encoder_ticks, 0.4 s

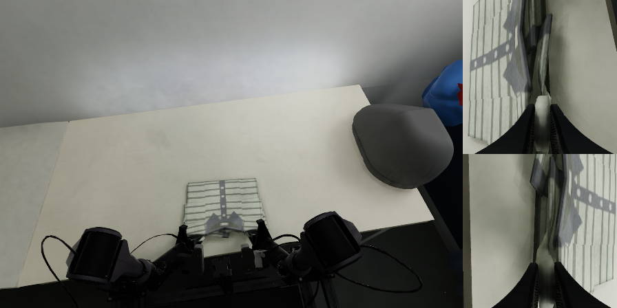R joints 101 99 -8 80 -45 -74, 95 -110 49, 61 37 -69, 73 5 68, 11. L joints -104 100 -8 -61 -50 68, 97 76 45, 55 -53 -64, -73 6 -68, 12. Camera -121 -36 968, 51 -3 -86, -8 -100 -2
3197,3170,1958,2962,1537,1203,11,868,3183,1962,1352,1482,2823,12

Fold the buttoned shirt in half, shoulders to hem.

3151,3080,1966,2961,1621,1150,26,904,3087,1969,1379,1587,2848,22
